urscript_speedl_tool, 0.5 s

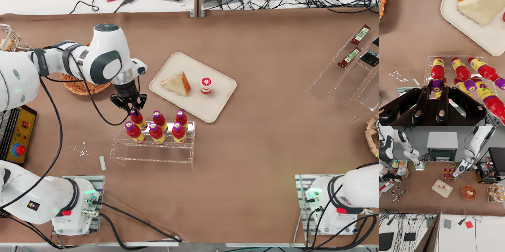R -247 826 348, 0 94 -34, 100 0 -1, 29. Camera 1008, -3 94 33, 100 3 0

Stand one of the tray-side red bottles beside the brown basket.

speedl(in_tool([0.036, -0.028, -0.228, 0.00, 0.00, 0.00]), a=5)
rq_move(255)
